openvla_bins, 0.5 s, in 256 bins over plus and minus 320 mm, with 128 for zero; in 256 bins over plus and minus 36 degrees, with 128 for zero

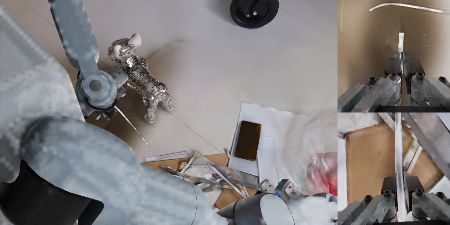R 258 284 1125, -41 14 90, 69 -60 40, 10. L -204 -2 1102, -13 17 98, 75 67 -2, 5. Camera 1108, 0 -56 -83

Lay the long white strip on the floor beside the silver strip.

128 120 116 128 128 127 0 105 86 133 151 125 148 5
